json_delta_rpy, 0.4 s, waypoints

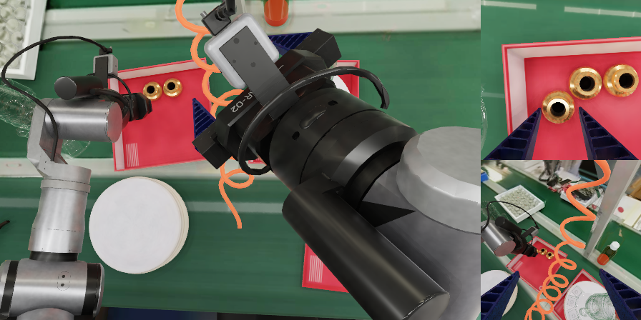R 454 60 444, 60 56 -57, 69 -73 0, 103. L 529 339 29, 39 4 -92, 11 -99 0, 50. Camera 306 7 852, 12 10 -99, 2 -99 -10

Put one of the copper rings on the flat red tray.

{"right": {"position": {"x": -0.1, "y": 0.1, "z": -0.2}, "rotation": {"roll": 0.0, "pitch": 0.0, "yaw": -0.1}}, "left": {"position": {"x": -0.5, "y": 0.5, "z": -1.5}, "grip": 0.20}}
